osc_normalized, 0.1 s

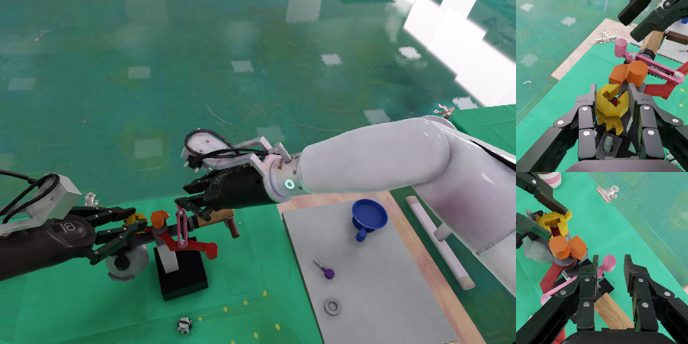R 597 -23 263, 45 60 -66, 83 -55 7, 28. L 571 73 245, 48 -72 -51, -83 -55 0, 33. Camera 220 -48 763, 63 -19 -75, -20 -98 7

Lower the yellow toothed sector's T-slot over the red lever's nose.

[0.000, 0.000, 0.000, 0.000, 0.000, 0.000, 0.43, -0.004, -0.002, -0.004, 0.000, 0.000, 0.000, 0.40]
